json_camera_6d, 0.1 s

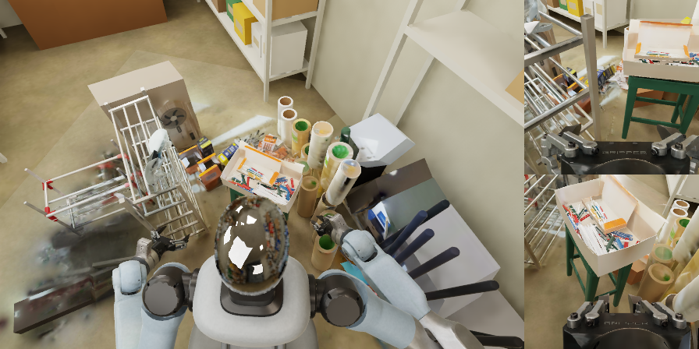R 214 182 1234, -31 -14 94, 83 -53 19, 27. L -335 222 1205, 26 -32 91, 95 27 -17, 104. Camera 1708, 1 -56 -83
{"right": {"position": [0.214, 0.182, 1.234], "rotation": [-0.469, -0.837, -0.283, 0.827, -0.528, 0.191], "gripper": 0.027}, "left": {"position": [-0.335, 0.222, 1.205], "rotation": [0.189, -0.907, -0.376, 0.948, 0.269, -0.173], "gripper": 0.104}}

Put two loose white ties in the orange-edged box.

{"right": {"position": [0.169, 0.153, 1.253], "rotation": [-0.654, -0.715, -0.247, 0.683, -0.699, 0.213], "gripper": 0.026}, "left": {"position": [-0.335, 0.222, 1.205], "rotation": [0.189, -0.907, -0.376, 0.948, 0.269, -0.173], "gripper": 0.104}}
